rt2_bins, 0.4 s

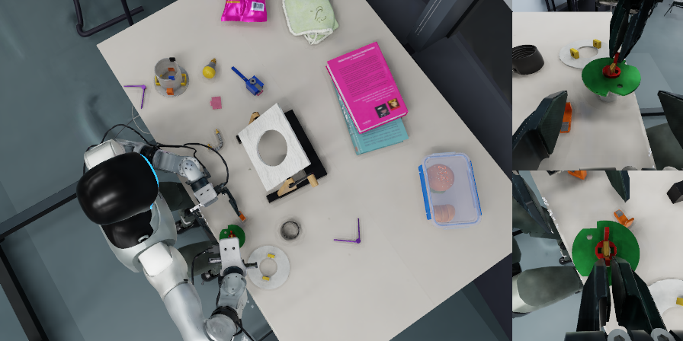R 147 -157 61, 31 64 -70, 90 -44 0, 3. L 157 -91 51, 1 -97 -26, -100 -1 -1, 82. Camera 157 -260 1229, 12 20 -97, 85 -53 0

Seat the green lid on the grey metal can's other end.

0 128 128 128 128 128 128 255 128 128 129 128 127 129 0
